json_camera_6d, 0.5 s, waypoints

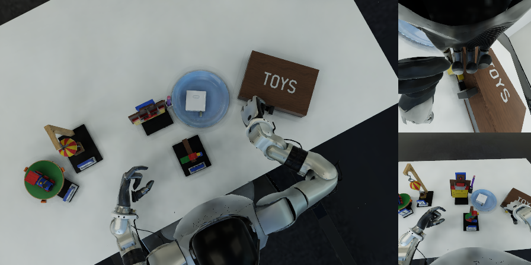R 181 -44 1300, 48 11 87, 46 81 -35, 81, tips -15 -45 139, -19 -144 131, 5 -76 88, 19 -80 86, 30 -85 75. L -141 121 1215, 90 -42 -7, -42 -91 0, 32, tips -3 74 135, -5 120 135, 7 79 84, 22 81 85, 36 82 77. Camera 1339, 0 -7 -100
{"right": {"position": [0.181, -0.044, 1.300], "rotation": [0.745, -0.574, -0.340, 0.464, 0.812, -0.354], "gripper": 0.081, "thumb": [-0.015, -0.045, 0.139], "index": [-0.019, -0.144, 0.131], "middle": [0.005, -0.076, 0.088], "ring": [0.019, -0.080, 0.086], "little": [0.030, -0.085, 0.075]}, "left": {"position": [-0.141, 0.121, 1.215], "rotation": [0.065, -0.035, 0.997, -0.424, -0.906, -0.004], "gripper": 0.032, "thumb": [-0.003, 0.074, 0.135], "index": [-0.005, 0.120, 0.135], "middle": [0.007, 0.079, 0.084], "ring": [0.022, 0.081, 0.085], "little": [0.036, 0.082, 0.077]}}

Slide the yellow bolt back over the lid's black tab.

{"right": {"position": [0.196, -0.038, 1.299], "rotation": [0.747, -0.576, -0.331, 0.466, 0.810, -0.356], "gripper": 0.084, "thumb": [-0.015, -0.045, 0.139], "index": [-0.018, -0.143, 0.131], "middle": [0.005, -0.076, 0.088], "ring": [0.019, -0.080, 0.086], "little": [0.030, -0.085, 0.075]}, "left": {"position": [-0.141, 0.121, 1.215], "rotation": [0.067, -0.036, 0.997, -0.425, -0.905, -0.004], "gripper": 0.036, "thumb": [-0.003, 0.075, 0.135], "index": [-0.005, 0.120, 0.135], "middle": [0.007, 0.079, 0.084], "ring": [0.022, 0.081, 0.085], "little": [0.036, 0.082, 0.077]}}
